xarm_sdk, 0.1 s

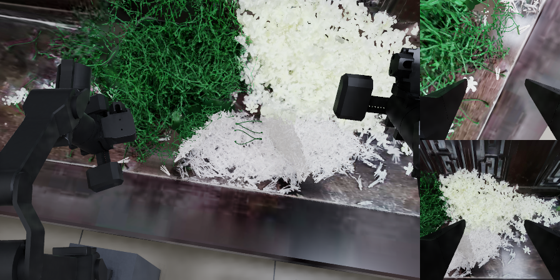R 353 -229 282, 77 0 -64, 1 -100 1, 86. L 259 243 53, 11 -19 -98, -91 -40 -3, 86. Camera 2 1 817, 38 6 -92, 15 -99 0
right.set_servo_cartesian([352.7, -228.7, 282.2, 179.3, -49.9, 1.2])
right.set_gripper_position(850)
left.set_servo_cartesian([259.1, 243.0, 53.3, -178.4, -12.5, -66.5])
left.set_gripper_position(850)

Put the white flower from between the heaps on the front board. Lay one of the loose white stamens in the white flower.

right.set_servo_cartesian([352.8, -228.7, 282.3, 179.3, -50.0, 1.2])
left.set_servo_cartesian([257.1, 242.0, 50.8, -178.8, -12.5, -67.8])
